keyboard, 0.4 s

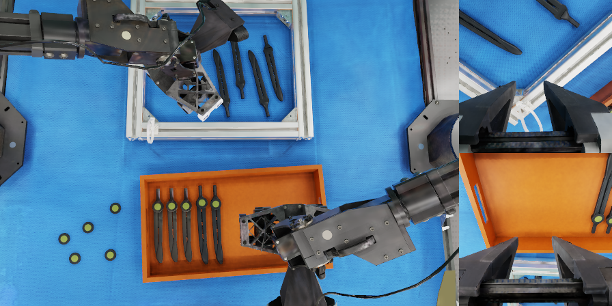R 117 670 18, 3 99 13, -100 3 -5, 38. L -50 683 243, 5 100 5, 71 0 -70, 29. Camera 787, 4 98 19, 100 -4 0

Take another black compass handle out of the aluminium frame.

R> x1 L> a10 w36 k3 q16 j2 x1
